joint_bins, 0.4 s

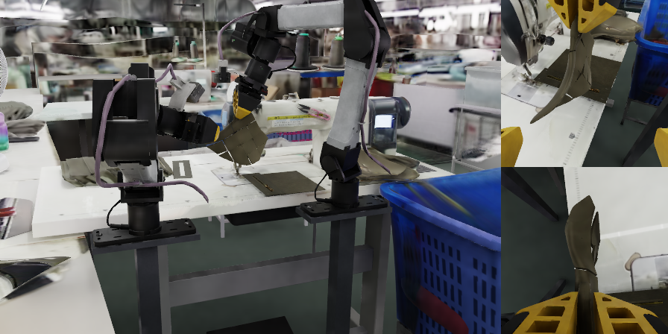R joints 30 78 76 -73 -20 -50, 206 -43 217, 4 42 -90, 99 -12 -1, 9. L joints -12 28 22 -28 52 27, 155 64 189, 34 -87 -35, -93 -37 1, 88. Camera -964 352 418, 91 -33 -27, -34 -94 0

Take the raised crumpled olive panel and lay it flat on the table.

128 128 128 128 129 129 0 128 128 128 128 127 128 239
